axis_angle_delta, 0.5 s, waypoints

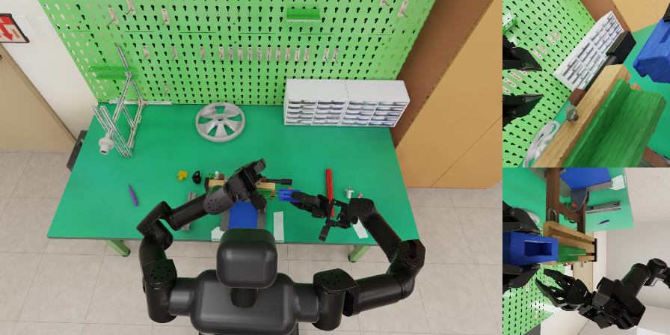R 443 -180 268, 32 95 -4, 1 3 100, 42. L 563 -31 347, 80 -35 -49, -5 78 -62, 34. Camera -151 -29 1428, 54 2 -84, 4 -100 0

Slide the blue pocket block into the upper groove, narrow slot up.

right position: 0.2 0.6 0.6; rotation: 0.66 -0.52 0.54 3.0; gripper: 2.9
left position: 0.0 0.0 0.0; rotation: 0.16 -0.94 -0.30 0.1; gripper: 3.4
